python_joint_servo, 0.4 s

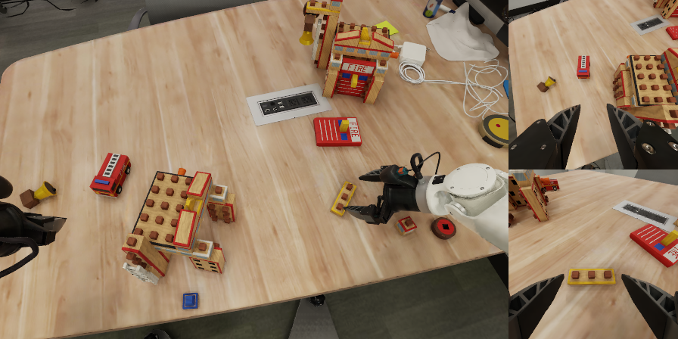R joints -9 -12 -29 -79 66 -5 33, 439 -373 55, 50 51 -70, 71 -71 0, 89. L joints -22 -14 25 -113 -109 52 20, 457 255 223, 46 -21 -86, -41 -91 0, 41. Camera 171 -46 744, 50 -12 -86, -24 -97 0
right.servo_j([-0.166, -0.213, -0.507, -1.384, 1.145, -0.082, 0.573])
right.gripper.move(0.089)
left.servo_j([-0.390, -0.242, 0.440, -1.976, -1.910, 0.903, 0.350])
left.gripper.move(0.041)

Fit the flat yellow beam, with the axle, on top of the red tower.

right.servo_j([-0.219, -0.313, -0.516, -1.317, 1.188, -0.113, 0.528])
right.gripper.move(0.090)
left.gripper.move(0.042)
